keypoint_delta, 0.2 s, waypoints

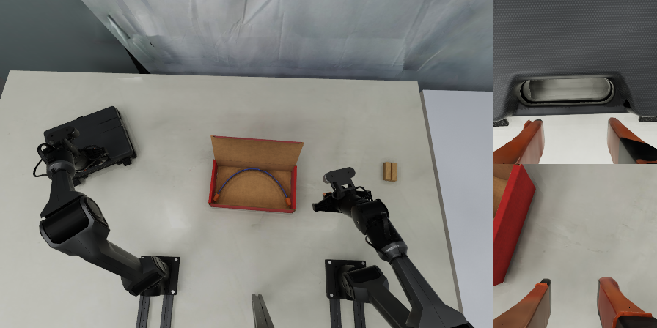R 259 840 169, -9 92 37, 97 0 23, 36. L -506 880 284, -6 98 17, 92 -2 40, 50. Camera 971, 0 95 31, 100 0 0

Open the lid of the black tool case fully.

R500494500494497505502497508 L498496502502499504494499500
